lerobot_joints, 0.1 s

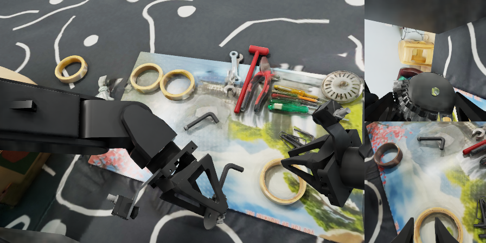R joints -31 25 39 -44 -25 59 15, 446 -151 128, 14 73 -67, 89 -39 -23, 22. L joints 50 -15 -111 56 -33 20 50, 321 -43 170, -40 -84 -36, -8 43 -90, 66. Camera 271 -80 554, 40 29 -87, 34 -93 -15
{"right_j1.pos": -31.0, "right_j2.pos": 25.1, "right_j3.pos": 38.7, "right_j4.pos": -43.8, "right_j5.pos": -24.6, "right_j6.pos": 59.2, "right_j7.pos": 15.3, "right_grip.pos": 22, "left_j1.pos": 49.9, "left_j2.pos": -15.3, "left_j3.pos": -110.7, "left_j4.pos": 56.2, "left_j5.pos": -33.2, "left_j6.pos": 20.4, "left_j7.pos": 50.1, "left_grip.pos": 66}

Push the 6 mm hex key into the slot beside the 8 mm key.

{"right_j1.pos": -28.9, "right_j2.pos": 23.8, "right_j3.pos": 35.0, "right_j4.pos": -45.2, "right_j5.pos": -29.6, "right_j6.pos": 51.4, "right_j7.pos": 23.2, "right_grip.pos": 18, "left_j1.pos": 51.1, "left_j2.pos": -14.1, "left_j3.pos": -113.0, "left_j4.pos": 54.9, "left_j5.pos": -39.3, "left_j6.pos": 23.4, "left_j7.pos": 49.1, "left_grip.pos": 25}
